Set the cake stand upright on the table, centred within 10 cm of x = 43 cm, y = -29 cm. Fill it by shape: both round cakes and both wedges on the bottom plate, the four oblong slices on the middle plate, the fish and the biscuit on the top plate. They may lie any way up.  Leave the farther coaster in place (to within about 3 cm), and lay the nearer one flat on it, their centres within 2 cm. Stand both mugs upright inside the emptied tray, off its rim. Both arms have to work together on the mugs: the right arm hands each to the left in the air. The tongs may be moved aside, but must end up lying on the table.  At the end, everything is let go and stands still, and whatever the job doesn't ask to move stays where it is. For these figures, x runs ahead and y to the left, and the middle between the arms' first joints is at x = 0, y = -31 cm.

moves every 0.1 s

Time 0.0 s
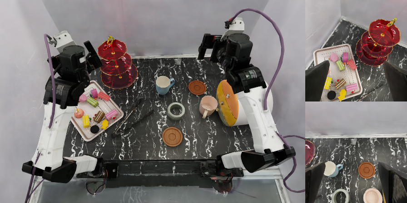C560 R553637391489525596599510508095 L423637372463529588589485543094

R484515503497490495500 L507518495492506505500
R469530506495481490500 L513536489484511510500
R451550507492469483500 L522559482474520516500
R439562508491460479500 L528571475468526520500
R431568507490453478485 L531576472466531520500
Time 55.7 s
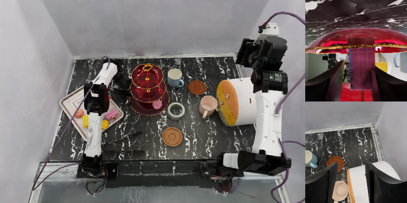C560 R588643388510533594599500489048 L472730391556580477538501593038

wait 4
L500503501
L500505501
L500503501500500500522
L500502500500500500522
L500501499500500500521
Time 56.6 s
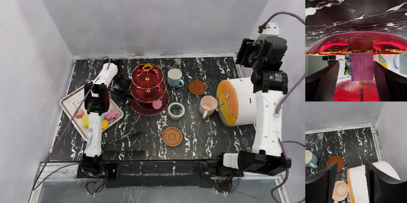C560 R588643388510533594599500489048 L472731392556580477538500593058

hold
hold
hold
hold
L494483499498499494500
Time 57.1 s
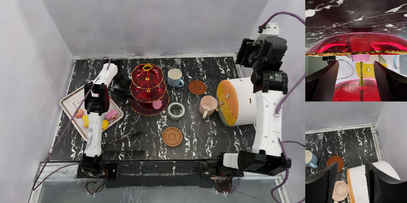C560 R588643388510533594599500489048 L472731392556580477538500593059

L488465499497499488500
L466464502507506494500
L446468504517514500500
L425479499522519509500
L414485494524521515500
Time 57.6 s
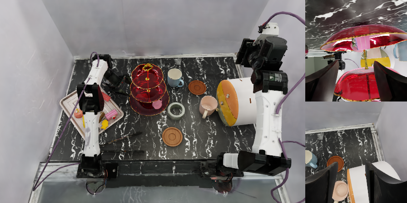C560 R588643388510533594599500489048 L457725394555582483544489589059

L405486490521518519500
L400482488520515520500
L397479486516511522500
L397482486513508524500
L400489489510505525500
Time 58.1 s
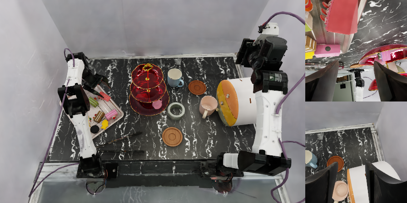C560 R588643388510533594599500489048 L421724391533594493554487583059

L404493490507503525500
L422503494504502521500
L437510499502501518500
L466517500499503511500
L488525499496504504500
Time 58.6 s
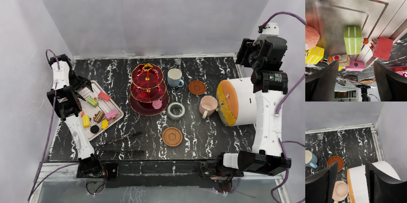C560 R588643388510533594599500489048 L398727388515599494553497585059

L497521499496504501500
L498513499498503501500
L498505500500503501500
L498501500501503501500
L498500501501503501500
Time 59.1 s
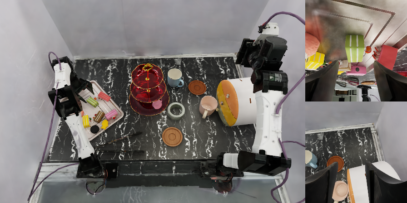C560 R588643388510533594599500489048 L398732388516598491553499585059

L498500500501503501500
L498500500501503501500
L498500500501503501500
L498499500501503501500
L498499500501503501500
L498499500501503501500
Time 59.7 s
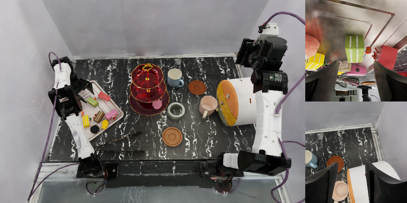C560 R588643388510533594599500489048 L397732388516598491554499584059

L498499500
L498499500
L498499500
L498499500
L498499500
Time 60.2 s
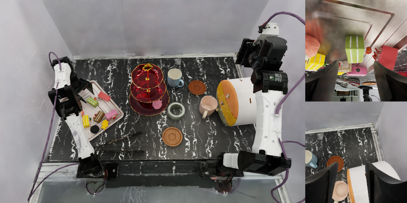C560 R588643388510533594599500489048 L397732388516598491555499584059

L499499500
hold
L499498500
L499498500
L499498500
L499498500
L499498500
L499498500
L499498500
L499509502501501501500
L499520504502502502500
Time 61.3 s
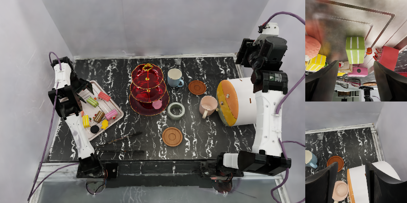C560 R588643388510533594599500489048 L397733388515598491556499583059

L501530504
L502532504502502501500
L501524505502502501500
L500517504
L498507504
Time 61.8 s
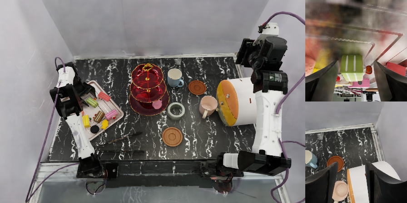C560 R588643388510533594599500489048 L398742387514598490558500582059

L497502502
L497499501501500500460
L497500502501500500460
L498500502501500500460
L498500502500499500472
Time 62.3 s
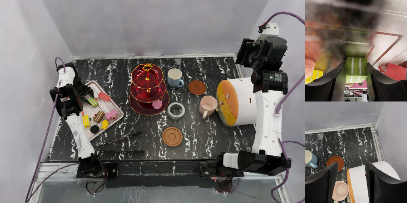C560 R588643388510533594599500489048 L398743387514598490558500581028

L498500502500499500472
L498500502501499500472
L503482499500499499490
L507464497498498498490
L512453498500496496490
L516448500502494495490
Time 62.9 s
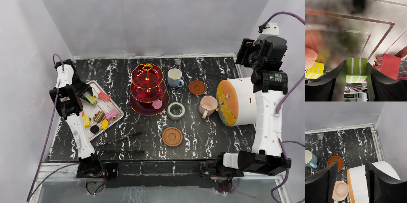C560 R588643388510533594599500489048 L398736388514599491558499581028

L524458495500492492490
L529461493500490491490
L536457494501486489490
L541453494500483488490
L556444491498476485490
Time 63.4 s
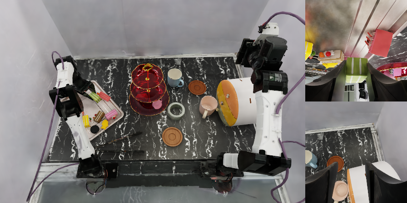C560 R588643388510533594599500489048 L407726387523597492550495586028

L569437491497471482490
L580434489494468481490
L585431491494466482490
L584439493493466484490
L581448494491466485490
